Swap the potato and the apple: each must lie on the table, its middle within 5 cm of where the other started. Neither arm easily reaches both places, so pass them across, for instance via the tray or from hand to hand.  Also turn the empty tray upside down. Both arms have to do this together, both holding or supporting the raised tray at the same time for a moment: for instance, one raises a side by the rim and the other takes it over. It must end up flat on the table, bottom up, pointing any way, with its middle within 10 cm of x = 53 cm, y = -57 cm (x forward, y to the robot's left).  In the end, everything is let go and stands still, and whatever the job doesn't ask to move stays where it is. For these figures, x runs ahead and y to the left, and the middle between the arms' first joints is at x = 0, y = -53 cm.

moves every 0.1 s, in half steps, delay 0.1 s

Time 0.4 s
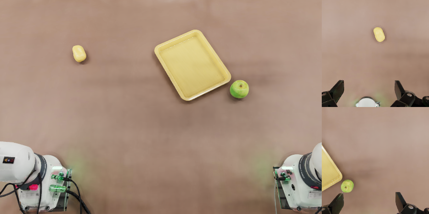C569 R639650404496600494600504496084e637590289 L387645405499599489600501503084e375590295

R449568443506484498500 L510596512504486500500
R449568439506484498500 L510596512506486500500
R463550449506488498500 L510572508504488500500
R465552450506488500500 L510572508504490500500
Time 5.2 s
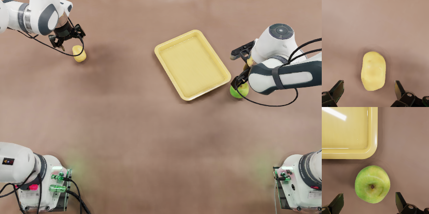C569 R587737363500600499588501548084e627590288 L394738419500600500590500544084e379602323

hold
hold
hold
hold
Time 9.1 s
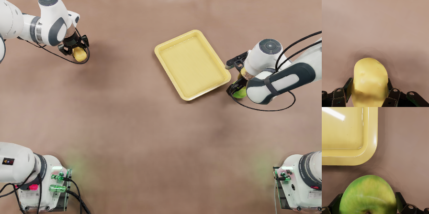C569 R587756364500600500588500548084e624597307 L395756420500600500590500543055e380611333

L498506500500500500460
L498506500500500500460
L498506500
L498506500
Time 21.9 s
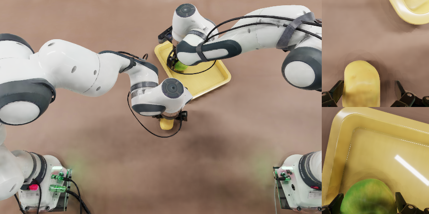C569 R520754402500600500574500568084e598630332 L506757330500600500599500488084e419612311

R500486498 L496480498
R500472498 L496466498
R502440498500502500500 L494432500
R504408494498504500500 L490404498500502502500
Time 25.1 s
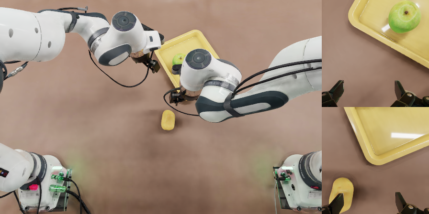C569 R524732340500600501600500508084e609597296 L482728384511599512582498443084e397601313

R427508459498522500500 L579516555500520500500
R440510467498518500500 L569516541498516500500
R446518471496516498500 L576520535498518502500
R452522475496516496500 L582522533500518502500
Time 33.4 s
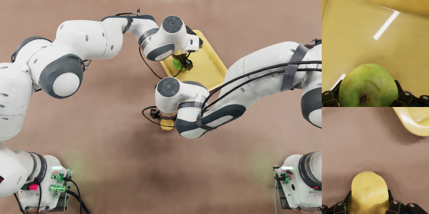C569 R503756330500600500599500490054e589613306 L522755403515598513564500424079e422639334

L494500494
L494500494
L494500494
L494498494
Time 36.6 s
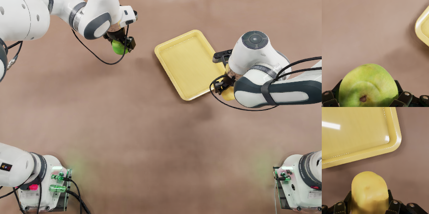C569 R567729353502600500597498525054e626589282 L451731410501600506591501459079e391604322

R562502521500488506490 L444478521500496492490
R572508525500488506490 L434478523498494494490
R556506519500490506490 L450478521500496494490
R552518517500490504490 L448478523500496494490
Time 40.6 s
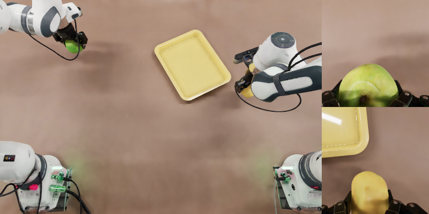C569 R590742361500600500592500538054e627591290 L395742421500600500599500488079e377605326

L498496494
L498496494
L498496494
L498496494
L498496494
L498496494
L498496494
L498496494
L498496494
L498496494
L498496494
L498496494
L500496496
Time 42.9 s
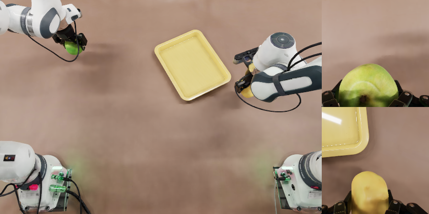C569 R590743360500600500592500538054e627591292 L395743418500600499599499488079e377605326

R500582500 L500582516
R500568502 L498572518
R502550506 L496558522
R502532512 L494540524
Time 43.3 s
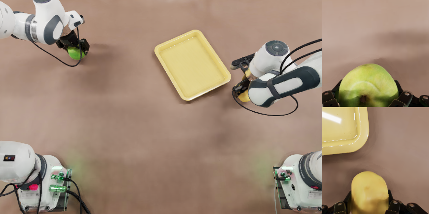C569 R589752359500600499592501538054e624594300 L395751417502600498599498487079e377607329

R502518514 L494528526
R502512512502498500530 L494520526504500504514
R502510510502498500530 L494520526504500504505
R502510508502498498530 L494520526504500504505
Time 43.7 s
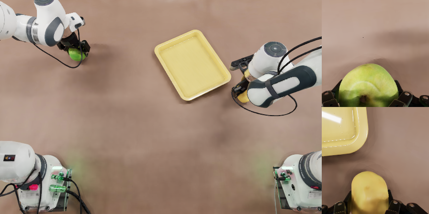C569 R589754360500600499593501538058e623595302 L395753416502600498599498487080e377608331

R504512506502498498523 L494520526
R504512506502500500512 L496520524
R500510504 L498518518
R498508502 L502512510
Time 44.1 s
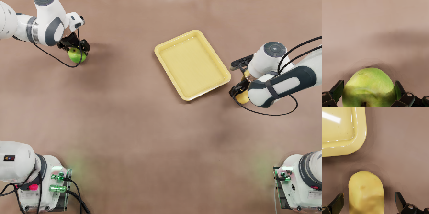C569 R590755360500600499592500538084e623595303 L394754419501600499599499487084e377609332

L504506504
hold
L500494498
L498492496
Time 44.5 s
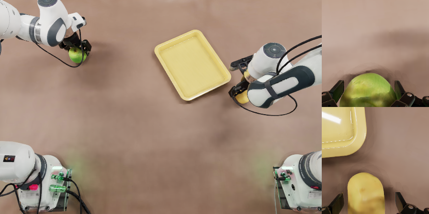C569 R589756361500600500592500538084e622596304 L395756420500600500599500487084e378611333

L498494496
L498494496
R502496500 L498494496
R502482500 L500478496
R502468500 L500464496
R502438498 L500432494
R504410496498498500500 L500402492498498500500
R502398492498492506500 L518380482498492496500
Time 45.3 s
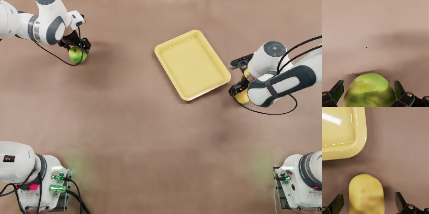C569 R589753362500600500592500538084e623595302 L395752421500600501599500488084e378609331

R500394490496486512500 L540366471498488492500
R500410488496482514500 L565388459498486488500
R502428484496482514500 L583416447498486488500
R500444484494482516500 L591442441498486488500
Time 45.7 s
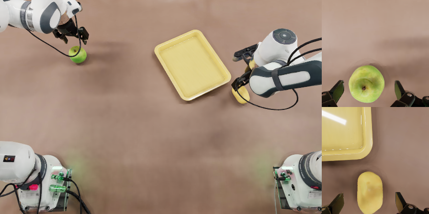C569 R588740363496600500590504543084e627591291 L399735422501600502600499493084e378603323

R504464482494486512500 L569468447496490490500
R502466484494486512500 L569480447496490490500
R496464488494486514500 L573486449496488488500
R490458490494484516500 L585486447496486488500
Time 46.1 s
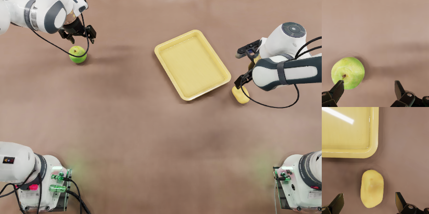C569 R588735363491600498586509549084e630590285 L410730417504600503600496498084e380599318

R490462492496486514500 L571486453498488490500
R484458494496486514500 L577486455500488490500
R478456494496484516500 L579488453500488488500
R474454496494482518500 L589488451500486486500
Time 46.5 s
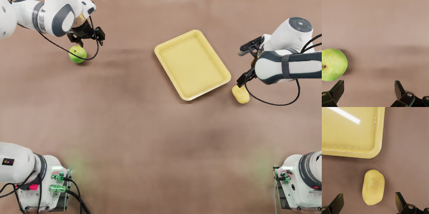C569 R588731364487599497583513555084e631589283 L421729412507600503600493504084e382599316

R478460496494486516500 L571490457500490488500
R476460498494486516500 L573490457500490490500
R474460498494484518500 L575490455500488490500
R470458498494482520500 L587490453500486488500
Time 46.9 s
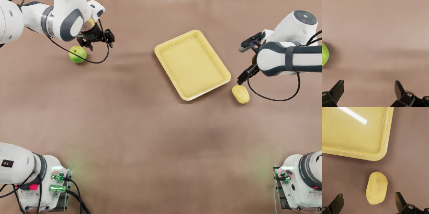C569 R586726365482598494578518560084e632589282 L433729408511599504599489509084e384598315

R474462496496486516500 L571490457500488488500
R472462498496486516500 L573492455500488488460
R468460498496484518500 L573492455500488490460
R464456500494482520500 L583492453500486488460
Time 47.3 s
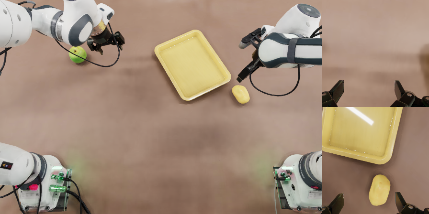C569 R584723366478597492573522564084e632589281 L444729404514599505598485515076e387598314

R470462498496484518500 L569492459500490490471
R468462502496484518500 L571492459500490490485
R466464502494484520500 L573494459500488490500
R462460503494482522500 L583496457500486488500
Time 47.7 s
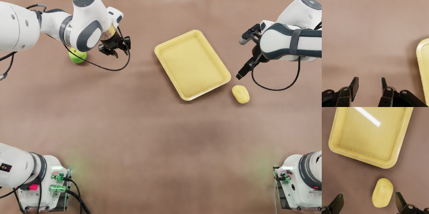C569 R581719368474596489568526569084e633589282 L455728399517598507596482520039e389598313

R466468502494486518500 L569498463500488490500
R464468506496484518500 L573500463500490490500
R462470507494484520500 L576504465498488490500
R458468509494482522500 L585506463498488490500
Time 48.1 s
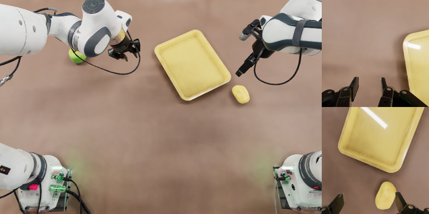C569 R578714369469594486562531573084e633589282 L466727395521597509594478525039e392598311

R464476508494484518500 L572510469498490492500
R462476511494484518500 L578516473500490492500
R458476513494484520500 L582520477500490492500
R454472513494482522500 L592524477500488490500
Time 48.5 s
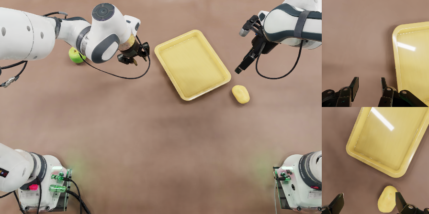C569 R576711370465592483555534576084e633589283 L477727389524597511592474531039e395599310

R460476513494484520500 L576522485500490492500
R462474513494484518500 L574530491500490492500
R462474511494484518500 L566536497500490494500
R460474511494484520500 L564540501500490494500
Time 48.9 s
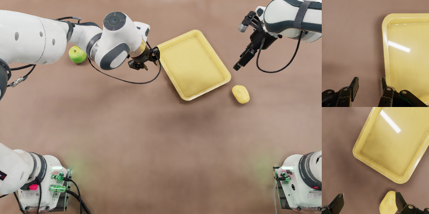C569 R573708372462590480548538579084e632589286 L488729385527595512589470535039e399601312

R462476511496486520500 L560540501500492494500
R466480508496488518500 L550536503500494496500
R468482506496490516500 L540534505
R470484504496490514500 L530530508500496496500
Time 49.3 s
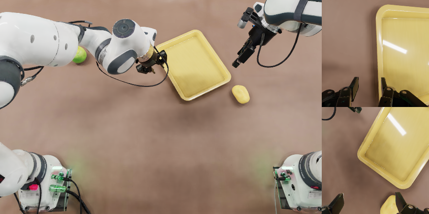C569 R570705373459588477543541581084e631590288 L495733383529595514586468539039e403604314

R472484504496492514500 L526528510
R472484502496492514500 L522526510
R472484502496492514500 L520526508500496498500
R474484502496492514500 L520526508
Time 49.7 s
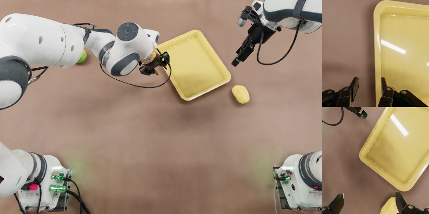C569 R569704374459588475540542582084e631590289 L498736383530594514585467540039e406606315

R474486502496492514500 L520524508
R476488502496494514500 L518522508
R476488500496494514500 L514518508500498498500
R478490500496496512500 L512514508
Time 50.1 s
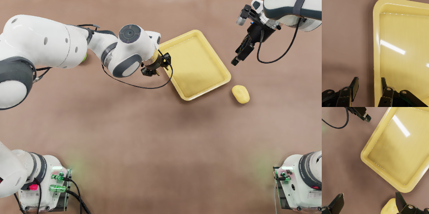C569 R569703374458587474538543582084e631590290 L500738383530594514585467541039e407607316

R478490500498496512500 L508512508
R478490500498496512500 L508510508
R478490498498496512500 L508510506
R484492500498496510500 L508510506
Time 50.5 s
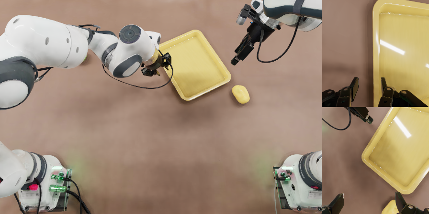C569 R568703374456586474537544582084e630590290 L500738384530594515584466542039e408607316

R490496500498498506500 L506508504
R496498502 L504506502
hold
hold
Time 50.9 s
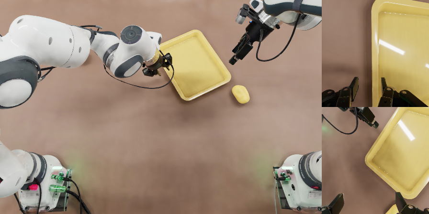C569 R566702374454584473534545582084e630591291 L501740384530594515584466542039e409609317

L498496500
L498496498
L498496498
L498498498
L498498498
L498498498
L498498498
L498498498
L496498498
L496498498
L496498498
L496498498
L498498498
L498498498
L498498498
L498498498
L504510502
L512524508
L522544514
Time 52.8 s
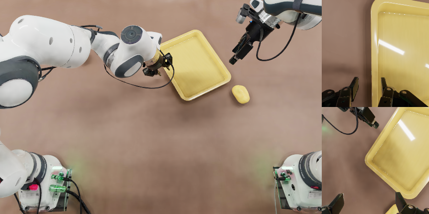C569 R566702375454584472534546582084e630591291 L501740385530594515584466542039e409609318

L532560518
L538564521
L540566523
L540560525
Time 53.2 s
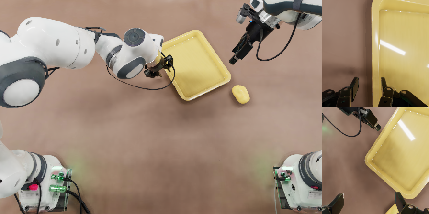C569 R566702375454584472534546582084e630591291 L503745385530594515585467542039e412612319

L536552523
L532544522
L528538520
L524534518
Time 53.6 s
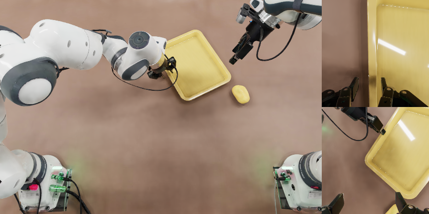C569 R566702375454584472534546582084e630591291 L506750386530594514585467542039e415616322

L522534518
L520530516
L520530514
L520530514
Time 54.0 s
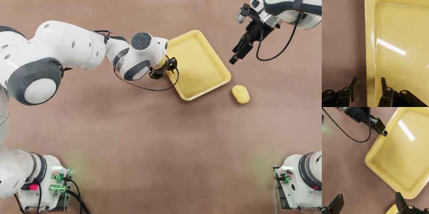C569 R566702375454584473534546582084e630591291 L507752387530594514585467542039e417618323

L518526512
L516524512
L514520512
L514518512
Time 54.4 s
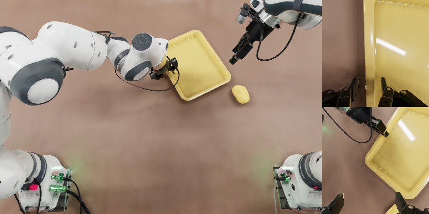C569 R566702375454584472534546582084e630591291 L507754387530594514585467542039e417619323

L514518512
L514518510
L512518510
L510514506
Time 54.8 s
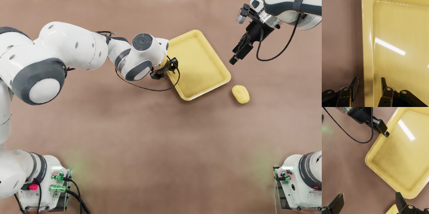C569 R566702374454584472534546582084e630591291 L508755388530594515585467542039e418620324

L506508504
hold
L498502498
L496502496
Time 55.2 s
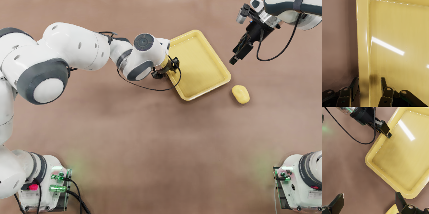C569 R566702374454584472534546582084e630591291 L510756389531594515584466542039e419622325

L494502496
L494502496
L494502496
L494502496
L494502496
L494502496
L494502496
L494502496
L494502496500500500461
L494502496500500500461
L494502496500500500462
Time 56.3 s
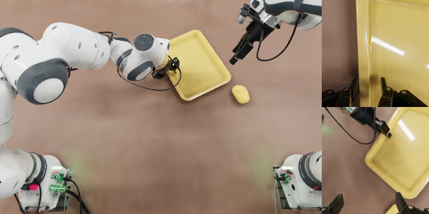C569 R566702374454584472534546582084e630591291 L509756389531594515584466542031e419622325

L496494496500500500476
L498492498500500500483
L498492498500500500483
L498492498500500500483
L498492498
L498492498
L498492498
L498492498
L498492498
L498492498
L498492498
L498492498
L498492498
L500492498
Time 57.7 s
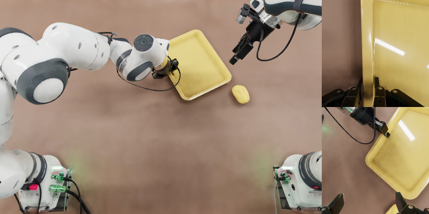C569 R566702374454584472534546582084e630591291 L509756389531594515584466542017e419622325

L500494498
L502494500
L502496500
L502498502
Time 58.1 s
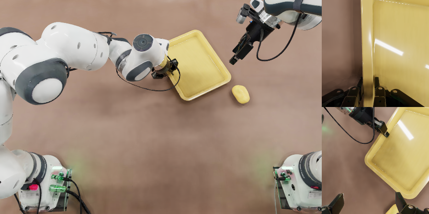C569 R566702374454584472534546582084e630591291 L508756389530594515584466542017e418621324

L504498502
L504498502
L504498502
L504498502
L504498502
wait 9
L502484500
L502466500
L500438500
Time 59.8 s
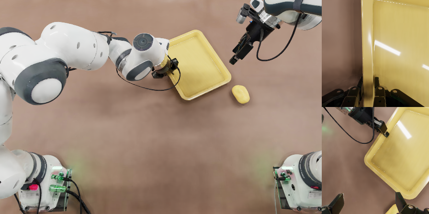C569 R566702375454584473534546582084e630591291 L509754389531594515584466542017e418621324

L500416498
L498400496
R498496502500498502500 L496394494
R496490504500496504500 L490394492496498498490
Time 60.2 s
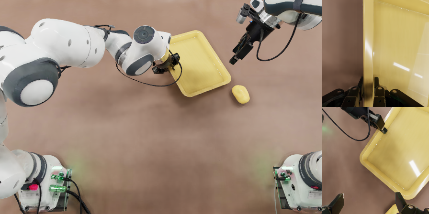C569 R566702375454584473534546582084e630591291 L510743390530594516585466541016e415616321

R494486506498494504500 L486398490494496498490
R494484506498492506500 L484426490494498498485
R488472512498488510500 L480428488490498498486
R486462518498482514500 L480426488486496496486
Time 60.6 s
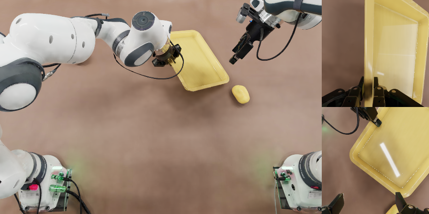C569 R566701375454584472534546582084e630591291 L510729389529594515584467544014e411609316

R484458522496480516500 L480422488484496496490
R480450530494478520496 L478412488474490496490
R475446538494474524500 L478404488466486494490
R471442544492472526494 L476402488458484495490
